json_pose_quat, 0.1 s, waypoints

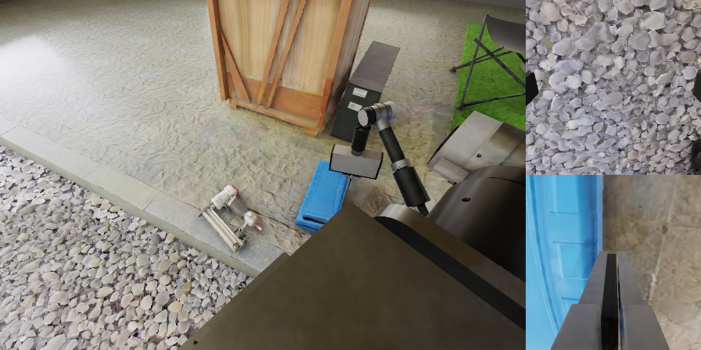R 326 -652 105, -11 -4 -99, -89 -45 11, 0. L 531 415 212, -1 0 -100, -1 -100 0, 82. Base. Head -42 50. Camera 126 -53 822, 48 -43 -77, -67 -74 0
{"right": {"position": [0.326, -0.652, 0.105], "rotation": [0.043, 0.850, -0.524, -0.036], "gripper": 0.000}, "left": {"position": [0.531, 0.415, 0.212], "rotation": [0.002, -1.000, 0.007, 0.006], "gripper": 0.082}, "base": [0.000, 0.000, 0.000], "head": [-0.729, 0.872]}

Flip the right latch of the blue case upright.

{"right": {"position": [0.337, -0.737, 0.101], "rotation": [0.005, 0.846, -0.533, -0.001]}, "left": {"rotation": [0.002, -1.000, 0.006, 0.007]}, "base": [0.000, 0.000, -0.002], "head": [-0.722, 0.872]}
